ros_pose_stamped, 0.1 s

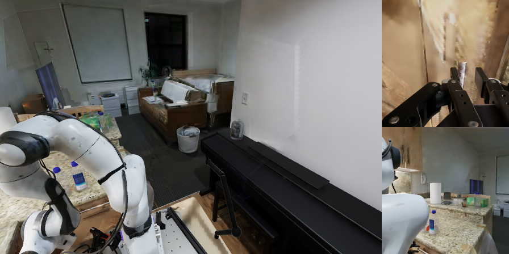R 317 282 -72, 86 -25 -44, 46 0 89, 27. Camera -576 45 757, 80 -43 -41, -47 -88 0
pose: {position: {x: 0.3170, y: 0.2823, z: -0.0723}, orientation: {x: 0.645, y: 0.552, z: 0.289, w: 0.443}}
gripper: {position: 0.0270}

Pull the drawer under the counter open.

pose: {position: {x: 0.3257, y: 0.2801, z: -0.0806}, orientation: {x: 0.649, y: 0.552, z: 0.284, w: 0.439}}
gripper: {position: 0.0272}
